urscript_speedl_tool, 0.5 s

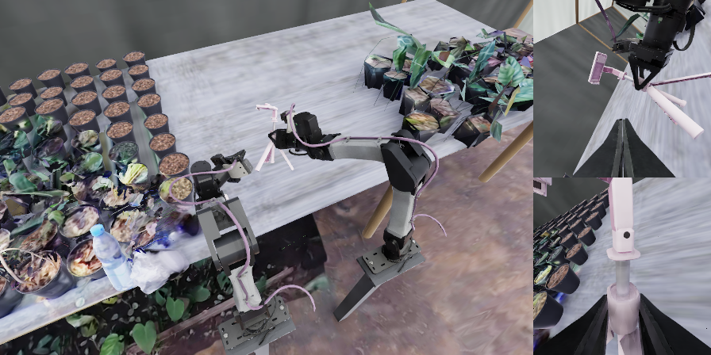R 26 728 757, -64 41 64, 76 41 50, 27. L -83 681 625, 59 -3 81, 51 79 -34, 0. Camera 1821, 0 79 61, 100 0 0

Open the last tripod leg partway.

speedl(in_tool([-0.048, -0.022, 0.030, 0.27, 0.31, -0.51]), a=5) # right
rq_move(255) # right
speedl(in_tool([0.005, -0.014, 0.006, 0.03, -0.03, -0.18]), a=5) # left
rq_move(255) # left
